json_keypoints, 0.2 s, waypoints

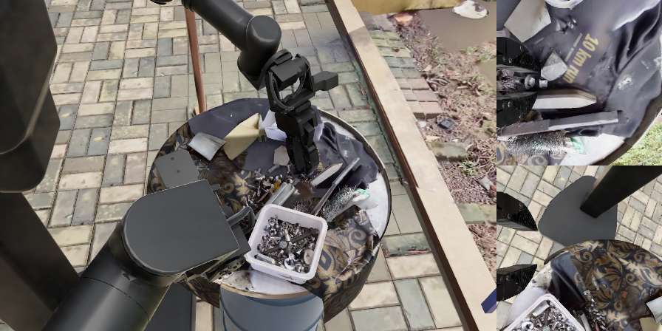R 267 -178 180, -15 31 -94, 91 42 -1, 45. L 506 140 37, 21 -28 -94, 55 -76 35, 27. Camera 327 -510 824, 4 64 -77, 100 -6 0
{"right": {"points": [285.7, -214.4, 292.6, 237.9, -191.5, 180.1, 297.0, -164.1, 179.4]}, "left": {"points": [480.5, 173.6, 149.8, 518.6, 122.3, 45.6, 492.5, 157.8, 29.2]}}

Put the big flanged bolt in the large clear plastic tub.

{"right": {"points": [285.3, -214.4, 292.7, 237.6, -191.6, 180.1, 296.5, -164.2, 179.5]}, "left": {"points": [481.7, 171.4, 140.3, 520.0, 119.9, 36.1, 493.2, 156.2, 19.4]}}
